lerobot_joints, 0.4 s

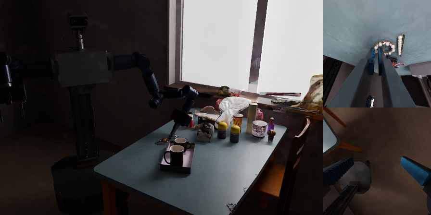R joints 166 -58 58 129 93 -135 -94, 379 -419 318, 28 2 -96, -2 -100 -3, 92. L joints -84 -68 59 -100 -59 113 -84, 322 531 19, 6 -57 -82, 99 12 -1, 6. Torso joints 557. Base. Camera 1914 -309 862, -85 40 -34, 43 90 0
{"right_j1.pos": 165.7, "right_j2.pos": -57.7, "right_j3.pos": 58.2, "right_j4.pos": 128.6, "right_j5.pos": 92.9, "right_j6.pos": -135.4, "right_j7.pos": -94.5, "right_grip.pos": 100, "left_j1.pos": -83.8, "left_j2.pos": -67.9, "left_j3.pos": 58.9, "left_j4.pos": -100.1, "left_j5.pos": -58.9, "left_j6.pos": 112.8, "left_j7.pos": -84.4, "left_grip.pos": 7, "t1.pos": 556.8, "forward.pos": 0.0, "left.pos": 0.0, "turn_left.pos": 0.0}

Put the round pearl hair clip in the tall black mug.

{"right_j1.pos": 165.7, "right_j2.pos": -57.7, "right_j3.pos": 58.2, "right_j4.pos": 128.6, "right_j5.pos": 92.9, "right_j6.pos": -135.4, "right_j7.pos": -94.5, "right_grip.pos": 100, "left_j1.pos": -83.1, "left_j2.pos": -65.5, "left_j3.pos": 55.8, "left_j4.pos": -99.4, "left_j5.pos": -61.1, "left_j6.pos": 114.7, "left_j7.pos": -83.2, "left_grip.pos": 0, "t1.pos": 556.8, "forward.pos": 0.0, "left.pos": 0.0, "turn_left.pos": 0.0}
